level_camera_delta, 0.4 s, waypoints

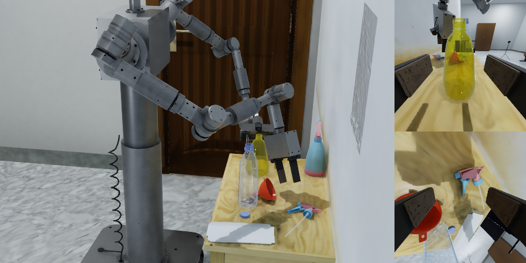R 320 832 1612, 21 89 -40, 38 -45 -81, 78. L 245 829 1912, -9 0 -100, -100 0 9, 77. Base. Camera 931, 0 38 93, 100 0 0

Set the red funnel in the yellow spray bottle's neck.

R471499532504526486500 L500500500500500500501 B500500500
